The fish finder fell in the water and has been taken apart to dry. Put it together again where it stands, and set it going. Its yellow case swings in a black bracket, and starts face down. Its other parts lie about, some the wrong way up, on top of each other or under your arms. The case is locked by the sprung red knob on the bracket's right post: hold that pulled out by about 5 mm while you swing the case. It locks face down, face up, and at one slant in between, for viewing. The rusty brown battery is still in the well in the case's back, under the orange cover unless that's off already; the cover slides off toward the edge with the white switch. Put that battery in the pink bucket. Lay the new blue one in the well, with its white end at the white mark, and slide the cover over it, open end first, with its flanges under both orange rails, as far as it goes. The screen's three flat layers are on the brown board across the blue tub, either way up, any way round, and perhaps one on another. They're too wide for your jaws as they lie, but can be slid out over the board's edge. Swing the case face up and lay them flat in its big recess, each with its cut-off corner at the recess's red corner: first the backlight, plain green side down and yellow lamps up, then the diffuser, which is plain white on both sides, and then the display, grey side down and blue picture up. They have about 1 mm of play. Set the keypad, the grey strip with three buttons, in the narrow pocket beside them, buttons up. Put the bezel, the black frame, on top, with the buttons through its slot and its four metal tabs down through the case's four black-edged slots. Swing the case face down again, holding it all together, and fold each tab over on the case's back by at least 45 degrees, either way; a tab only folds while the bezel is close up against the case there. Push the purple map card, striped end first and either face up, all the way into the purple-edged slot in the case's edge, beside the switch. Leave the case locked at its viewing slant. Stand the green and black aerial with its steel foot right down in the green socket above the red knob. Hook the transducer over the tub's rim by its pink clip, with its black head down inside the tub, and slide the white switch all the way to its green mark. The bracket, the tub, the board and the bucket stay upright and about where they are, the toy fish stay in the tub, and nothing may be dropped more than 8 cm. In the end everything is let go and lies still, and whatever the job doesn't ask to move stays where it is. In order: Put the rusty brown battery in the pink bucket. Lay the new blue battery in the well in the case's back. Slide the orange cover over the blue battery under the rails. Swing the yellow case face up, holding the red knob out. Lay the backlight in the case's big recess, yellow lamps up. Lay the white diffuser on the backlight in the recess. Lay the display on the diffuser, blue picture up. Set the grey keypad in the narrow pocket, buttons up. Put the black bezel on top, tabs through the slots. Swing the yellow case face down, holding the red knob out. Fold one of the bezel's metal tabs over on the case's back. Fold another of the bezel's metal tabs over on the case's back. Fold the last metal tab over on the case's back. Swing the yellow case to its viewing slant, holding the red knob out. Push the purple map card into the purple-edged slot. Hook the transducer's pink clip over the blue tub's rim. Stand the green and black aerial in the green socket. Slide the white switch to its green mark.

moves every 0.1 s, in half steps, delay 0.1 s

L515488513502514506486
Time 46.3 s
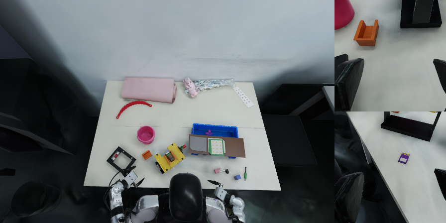C562 R549762266420540544548498588081e572726207 L457772290559553561564515424080e447731223

L531476527505530512486
L544468534505542518492
L545466532505542518500
L543468528505542520500
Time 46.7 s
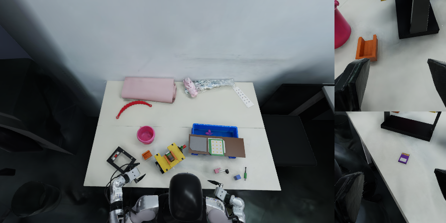C562 R549762266420540544548498588081e572726207 L463767296566557550545523414067e443730229

L541468528505540520500
L539470526505540524500
L537472522505538524500
L535474518503538528500
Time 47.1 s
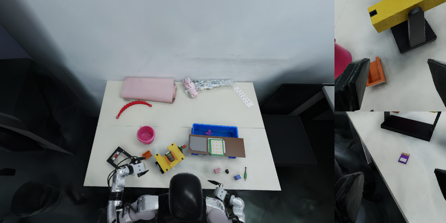C562 R549762266420540544548498588081e572726207 L470761301569564535519531407067e439728238

L531476517503536528500
L527478515503536530500
L525480513503534532500
L525478511506532534500
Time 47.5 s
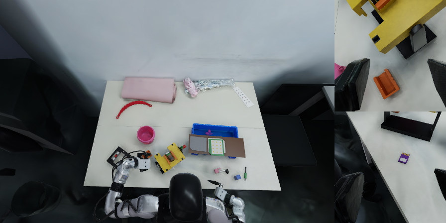C562 R549762266420540544548498588081e572726207 L476756305562576521489535407067e436724249

L522480509506532534500
L522482509504532534500
L522484509504530534500
L526486507502530534500e507460562
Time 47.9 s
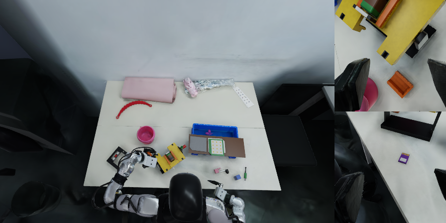C562 R549762266420540544548498588081e572726207 L481752307552584514467535412067e436720259

L526488505502530536500e511460564
L530492503500530536500
L536496500498528536500
L540496502500528536500
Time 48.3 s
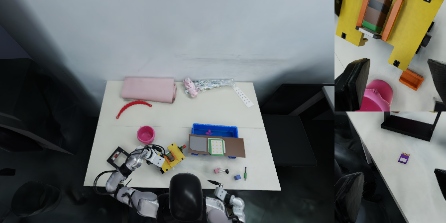C562 R549762266420540544548498588081e572726207 L488749308536593506443527422067e440714271

L540496502500526538500e549476574
L538498502500524536500e549460568
L534502502497520532500
L528506501495514526500
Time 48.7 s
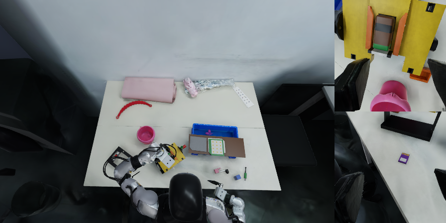C562 R549762266420540544548498588081e572726207 L497748307516599501425513436067e448710283

L514504503499506516500
L510498508501506514500
L514496507501506512500e525470519
L520490509502508510500
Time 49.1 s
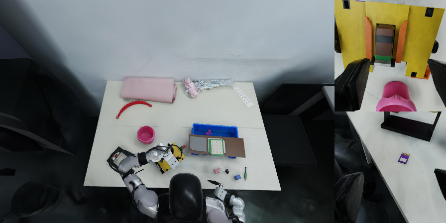C562 R549762266420540544548498588081e572726207 L499748307507600500421506440067e453707288

L516494507500506510500
L518494507502506508500
L518490509502506508500e527468515
L514490509504504508500e525464511
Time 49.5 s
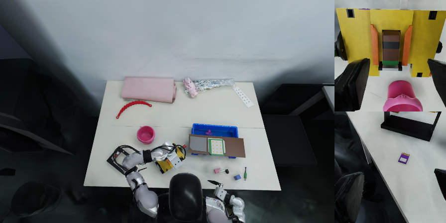C562 R549762266420540544548498588081e572726207 L502748307501600499417500444067e457704291

L508492508
L506496506
L504492510
L507488512
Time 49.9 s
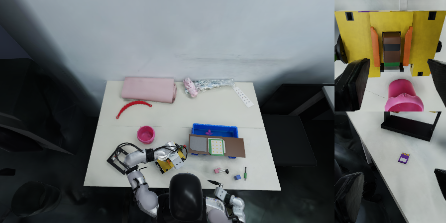C562 R549762266420540544548498588081e572726207 L502749307498600498417497445067e459701292

L507488512
L507488512
L504490508
L502494506
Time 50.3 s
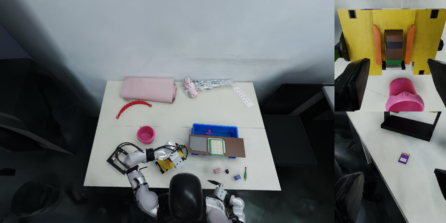C562 R549762266420540544548498588081e572726207 L503748308499600499417499444067e460701292

L502496504
hold
hold
hold
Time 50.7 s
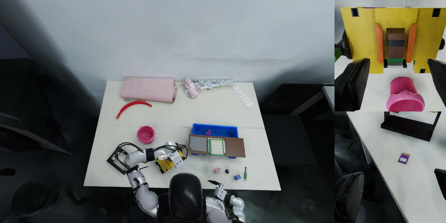C562 R549762266420540544548498588081e572726207 L503747308499600500417499444067e460701292

hold
R500500500500500500493 L500518500502500502493
R500500500500500500493 L500538500502500502493
R500500500500500500488 L498548500502498502487
R500500500500500500492 L496546500502500502487e504500502
R500500500500500500495 L498532500502500502487e506488502
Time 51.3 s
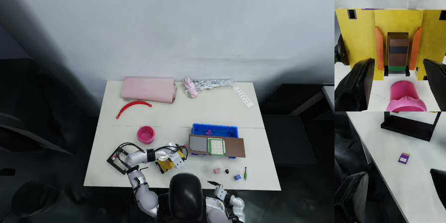C562 R549762266420540544548498588068e572726207 L504753309500600502418501443051e460702292

L496522498498500502487
L494516494496498502487
L496508496498500502487
L498506496498500502487
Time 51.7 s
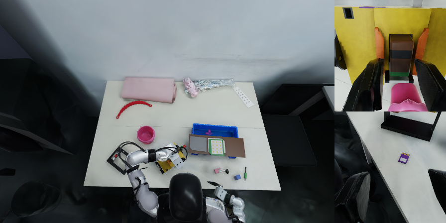C562 R549762266420540544548498588067e572726207 L503756309499600502418500443032e461701292

L498506496498500502487
L498504496498500500487
L500504498500500500487
L500504498500500500493
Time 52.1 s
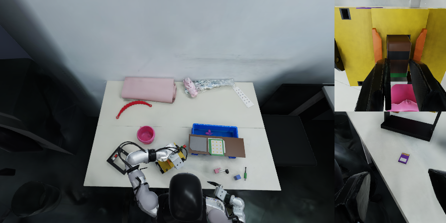C562 R549762266420540544548498588067e572726207 L503756309498600502418499443023e461701292

L500504498500500500493
L500486498498500500493
L500468498
L491446516504500492490
